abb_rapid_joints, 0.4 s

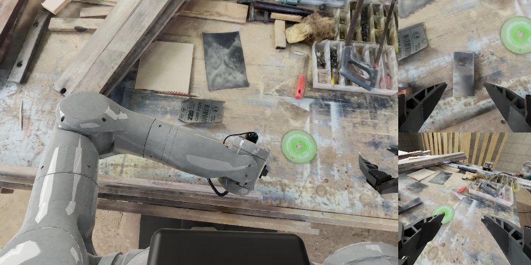R joints -130 -74 151 -121 9 28 72, 257 -417 168, 76 30 -58, 37 -93 2, 79. L joints 25 -78 13 -111 -132 8 82, 258 -89 46, 25 -11 -96, -41 -91 0, 75. Camera 101 22 824, 29 1 -96, 4 -100 0
T_ROB_R: MoveAbsJ [-129.9,-74.2,151.3,-121.2,9.4,27.8,71.5], vmax, fine, tool0;
T_ROB_R: g_MoveTo 78.8;
T_ROB_L: MoveAbsJ [24.7,-77.6,12.9,-111.3,-132.2,8.0,82.0], vmax, fine, tool0;
T_ROB_L: g_MoveTo 75.2;

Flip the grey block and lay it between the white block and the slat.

T_ROB_L: MoveAbsJ [22.3,-79.0,18.5,-108.7,-132.3,5.1,76.8], vmax, fine, tool0;
T_ROB_L: g_MoveTo 69.7;
